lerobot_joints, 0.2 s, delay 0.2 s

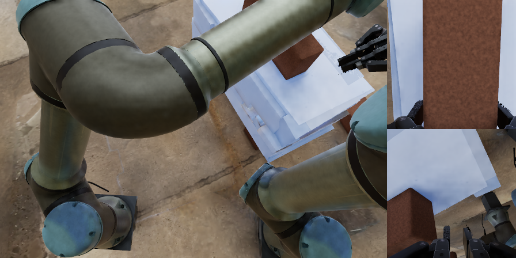R joints 45 -84 92 -55 -65 -139, 412 -345 460, -16 74 -65, -97 -1 23, 19. L joints 39 -53 53 -91 -90 100, 574 -219 406, 0 -1 -100, 49 -87 0, 86. Camera 75 0 925, 31 3 -95, 5 -100 -2
{"right_j1.pos": 45.2, "right_j2.pos": -83.6, "right_j3.pos": 91.9, "right_j4.pos": -54.5, "right_j5.pos": -65.4, "right_j6.pos": -138.6, "right_grip.pos": 22, "left_j1.pos": 38.8, "left_j2.pos": -52.5, "left_j3.pos": 52.9, "left_j4.pos": -90.5, "left_j5.pos": -90.4, "left_j6.pos": 100.2, "left_grip.pos": 99}

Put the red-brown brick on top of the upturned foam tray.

{"right_j1.pos": 45.2, "right_j2.pos": -83.6, "right_j3.pos": 91.9, "right_j4.pos": -54.5, "right_j5.pos": -65.4, "right_j6.pos": -138.6, "right_grip.pos": 23, "left_j1.pos": 38.8, "left_j2.pos": -51.7, "left_j3.pos": 43.6, "left_j4.pos": -81.5, "left_j5.pos": -90.2, "left_j6.pos": 100.1, "left_grip.pos": 100}
